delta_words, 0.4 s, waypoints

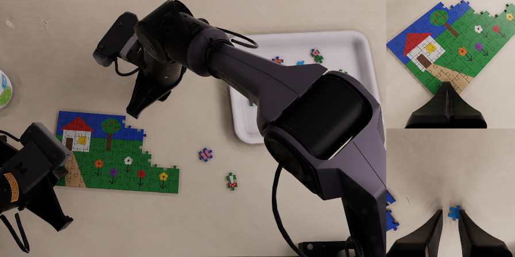R 22 821 307, 0 100 1, 54 -1 84, 21. L -132 821 156, 41 85 32, 65 -3 -76, 0. Camera 836, 9 96 28, 100 -9 0

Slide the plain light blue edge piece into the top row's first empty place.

R left 14 down 3 near 25 tipnear 1 close 1 L left 5 down 6 near 4 tipnear 1 ccw 1 tipleft 1
